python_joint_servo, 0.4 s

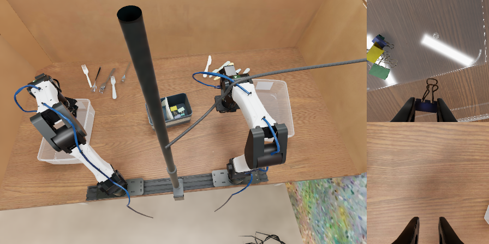R joints 5 79 66 -68 1 5, 268 -232 164, 16 0 -99, 0 -100 0, 19. L joints 32 111 94 -70 -2 -39, 322 455 128, 1 5 -100, 94 -34 -1, 20. Camera -188 -23 965, 46 -2 -89, -9 -100 -2
right.servo_j([0.090, 1.380, 1.159, -1.182, 0.010, 0.082])
right.gripper.move(0.019)
left.servo_j([0.551, 1.932, 1.649, -1.218, -0.038, -0.674])
left.gripper.move(0.020)

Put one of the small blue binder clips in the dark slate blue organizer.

left.servo_j([0.470, 1.840, 1.675, -1.333, -0.047, -0.696])
left.gripper.move(0.016)
